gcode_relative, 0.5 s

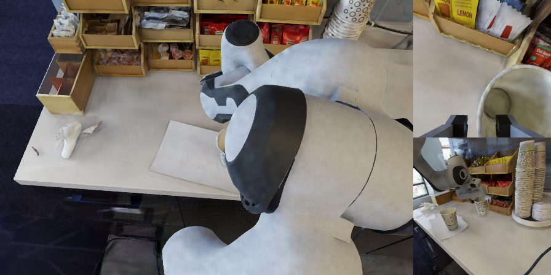R 568 -31 101, 28 -3 -96, 34 -93 13, 25. Camera -6 4 804, 49 5 -87, 9 -100 0

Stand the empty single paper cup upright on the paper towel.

G91 G1 X0.0 Y-0.3 Z0.6 A0.0 B0.0 C0.0 S26.6
